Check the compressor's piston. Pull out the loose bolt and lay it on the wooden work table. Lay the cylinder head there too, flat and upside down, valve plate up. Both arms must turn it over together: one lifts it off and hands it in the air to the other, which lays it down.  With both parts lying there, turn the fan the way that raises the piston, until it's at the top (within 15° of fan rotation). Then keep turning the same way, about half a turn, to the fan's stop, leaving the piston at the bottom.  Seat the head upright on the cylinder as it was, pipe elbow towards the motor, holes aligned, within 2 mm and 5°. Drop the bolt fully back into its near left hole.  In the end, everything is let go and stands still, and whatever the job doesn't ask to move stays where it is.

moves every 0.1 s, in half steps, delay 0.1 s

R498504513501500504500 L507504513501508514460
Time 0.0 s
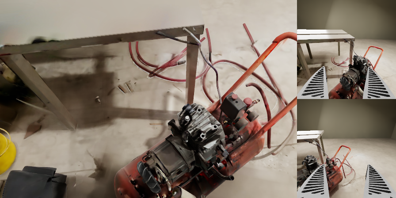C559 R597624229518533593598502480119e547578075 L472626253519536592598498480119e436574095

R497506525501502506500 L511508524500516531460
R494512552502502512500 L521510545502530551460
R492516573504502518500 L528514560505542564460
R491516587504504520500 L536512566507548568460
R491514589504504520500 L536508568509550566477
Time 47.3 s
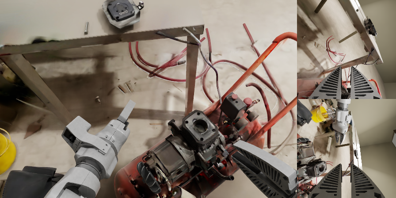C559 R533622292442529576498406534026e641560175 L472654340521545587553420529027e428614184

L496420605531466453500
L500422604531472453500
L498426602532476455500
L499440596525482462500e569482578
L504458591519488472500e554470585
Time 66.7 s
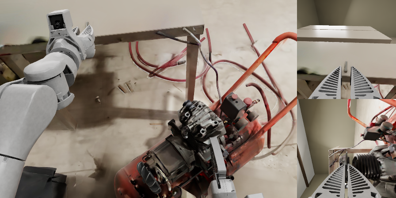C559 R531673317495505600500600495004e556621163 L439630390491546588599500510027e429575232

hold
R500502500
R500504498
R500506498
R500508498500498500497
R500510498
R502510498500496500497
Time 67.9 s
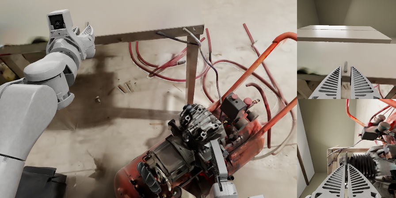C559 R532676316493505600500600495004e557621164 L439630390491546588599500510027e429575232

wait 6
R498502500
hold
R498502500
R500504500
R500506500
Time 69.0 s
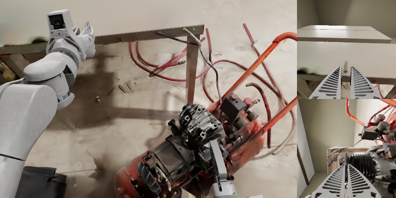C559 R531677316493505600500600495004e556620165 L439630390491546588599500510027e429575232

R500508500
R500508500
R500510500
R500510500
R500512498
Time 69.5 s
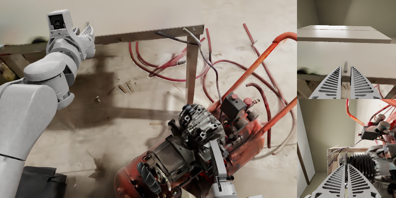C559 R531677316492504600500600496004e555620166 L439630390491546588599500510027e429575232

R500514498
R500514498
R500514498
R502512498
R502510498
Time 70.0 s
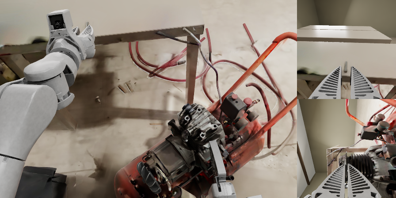C559 R531678316492504600500600496004e554619168 L439630390491546588599500510027e429575232

R502510498
R502510498
R502510498
R502508498
R500508498
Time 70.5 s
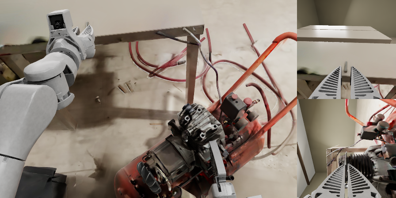C559 R531678316492504600500600496004e554619168 L439630390491546588599500510027e429575232

R500506498
R500504498
R502504500
R502504498
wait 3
R500502500500500500524
R500502500500500500524
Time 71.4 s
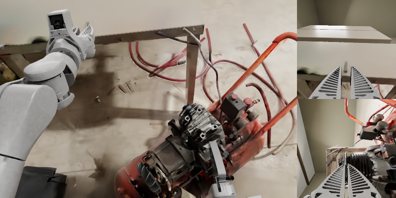C559 R531680315493505600500600495010e554619168 L439630390491546588599500510027e429575232

R498496500502498500518
R496492503
R498492502
R498494502
R498496502
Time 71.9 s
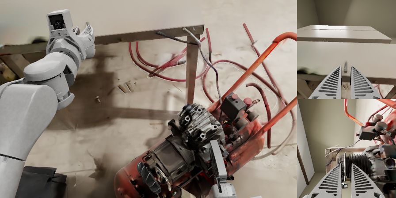C559 R532680315492505600500600495027e554619168 L439630390491546588599500510027e429575232

R498496502
hold
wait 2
R499500496 L499504506
R498500492 L498508513498504500500
R501504484 L496512519498506500500
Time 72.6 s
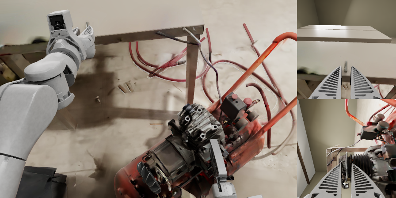C559 R531679316492503600500600497027e555619168 L439631391492547588600500509027e430574233

R504508479 L493510524500506500500
R505510483 L495506517
R505510483 L497504515
R504508481 L498508513
R505508483 L500504510500502500500
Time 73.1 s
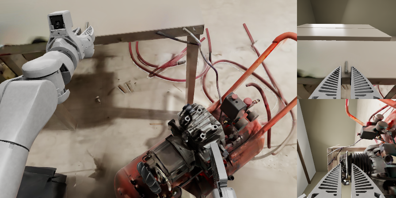C559 R531678312491503600500600497027e556621164 L438635394495547588600500506027e434569237

R505508485 L501500506
R503508485 L499500504
R503508485 L500502502
R504508487 L500502502
R504508487
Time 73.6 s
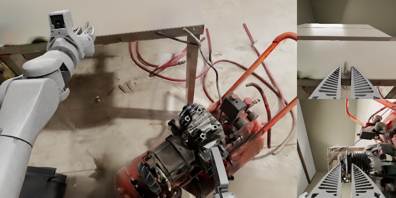C559 R531678309491503600500600497027e558622160 L438635396496547588600500505027e437567239

R504508487
R504508491 L500502498500500502495
R503508493 L500502498500500502495
R503506495 L496504499498500500491
R504506497 L496502499500500500491
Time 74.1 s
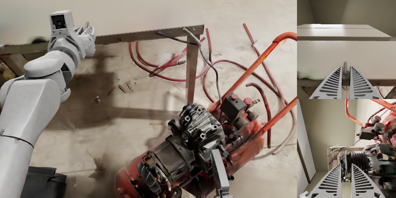C559 R532679308491503600500600497027e558622159 L438635396496547588600500505020e437567239

R504506497 L500502500500500500492
R502506498 L500502500500500500494
R502506498 L502502500500500500495
R502504498 L502502500500500500495
L502502500500500500495
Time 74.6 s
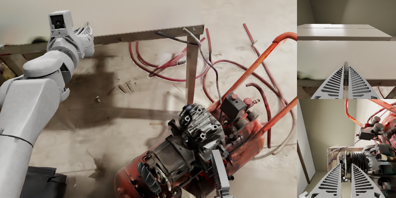C559 R532679308492504600500600496027e559622159 L438635396495547588600500505011e437567239

L502502500500500500506
hold
hold
hold
hold
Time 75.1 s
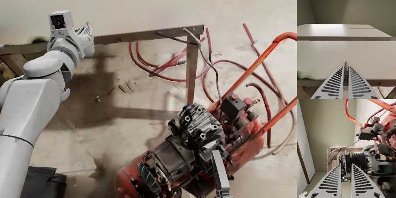C559 R532680308492504600500600496027e559622158 L438635396495547588600500505011e437567239

R500494500497502495540 L501490494
R500488498494502489540 L502480487
R501478496491502484540 L498468480499502504500
R505474495487502478540 L500462471498506509500
R507470495487502476540 L514474467493518526500
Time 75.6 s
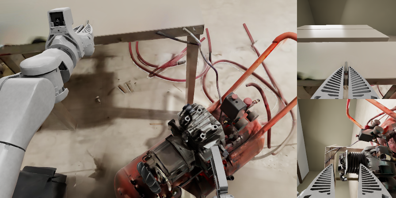C559 R531677307493511599510599490082e562624154 L440630393496547588600502503011e432569236

R507470496487502478529 L523492463488528541500
R506468499487500478514 L533502463486538552500
R506464501487500476505 L538498466487546558500
R509462502489498476500 L538494466489548557500
R507462503489498478500 L537490468491548555500
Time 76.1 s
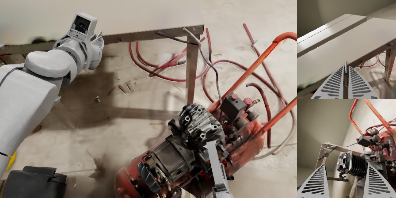C559 R531671305497526597531592476118e571625152 L450633382503558582586541468011e425565233

R505462503487498478500e525498513 L539492470492550555500
R501462504487496478500e522496518 L541488471494552552500
R499470504490496482500 L546486473496556550500
R499476504493496487500 L548486474495558548500
R497486505496496493500 L549486472497558547500
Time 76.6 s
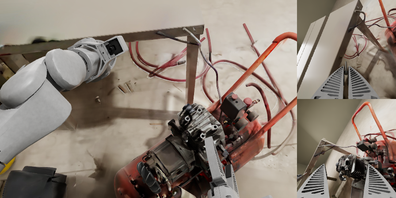C559 R532665304501537593548581467118e578624155 L461638372509569572532567433011e423555235

R497490505 L553486471499560545500e496478501
R499496504 L553492469498562543500e498482500
R498496502 L552506465496564544500
R496496503 L552504465498566541500
R496496503 L555498469502566538500
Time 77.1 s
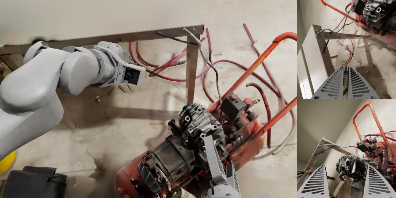C559 R532663305501538593550580467118e579624156 L474640362517577562463563432011e424549236

R498498502 L555500467502568538500
L556502464501568536500
L556500464503570534500
L558500464504572532500
L558502464504572530500e543482520
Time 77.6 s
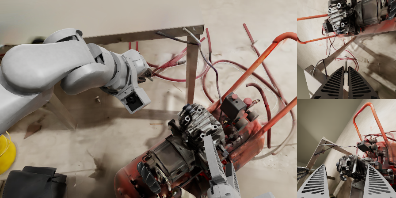C559 R532663305501538593550580467118e579624156 L486644352524583550413541473011e430543240

L560502464503572528500e551482520
L560512455503574526500
L560510455505574524500
L561502459508574521500
L561500459508574519500
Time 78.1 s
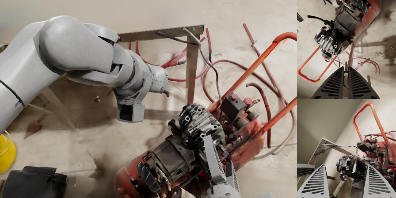C559 R532663305501538593550580467118e579624156 L500648341531589534411514543011e444538245

L558504462507570517500
L557506466509566513500
L548514476507552507500
L537522482507536505500
L521536492505518503500
